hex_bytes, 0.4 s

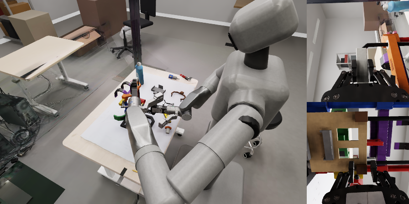R -51 730 717, -99 1 15, -1 -100 0, 28. L -94 518 686, -8 0 100, -1 100 0, 18. Camera 844, 0 69 72, 100 0 0

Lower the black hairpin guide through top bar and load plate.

7FB7FD7FF80080080095B8007FA7F980080080095D
